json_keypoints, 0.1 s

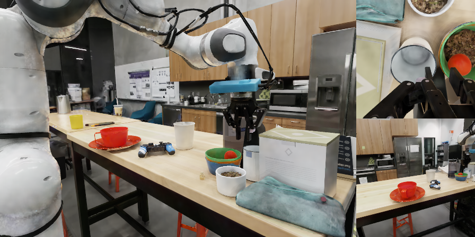R 473 -316 129, -1 -2 -100, 16 99 -3, 31. Camera -180 -476 294, 84 51 -15, 51 -86 -4
{"arm": {"points": [473.7, -313.1, 248.5, 468.4, -341.4, 129.2, 476.7, -290.7, 127.9]}}

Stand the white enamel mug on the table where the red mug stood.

{"arm": {"points": [474.7, -315.6, 226.6, 469.7, -343.9, 107.3, 477.9, -293.2, 106.0]}}
